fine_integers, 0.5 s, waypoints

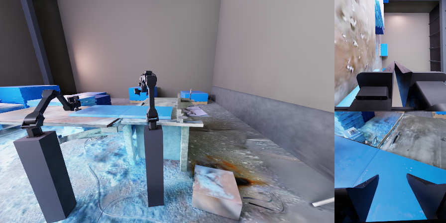R 439 -313 199, 70 15 -70, 20 -98 0, 65. L 658 450 97, 99 11 3, -3 -1 100, 0. Camera -842 -387 378, 95 -14 -28, -15 -99 0
43891,-31273,19922,-28080,-2892,-11791,6500,65821,45038,9693,11420,12646,13156,0

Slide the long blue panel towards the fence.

43894,-31255,19907,-28074,-2896,-11800,6465,65951,42976,9573,11555,12417,12797,0
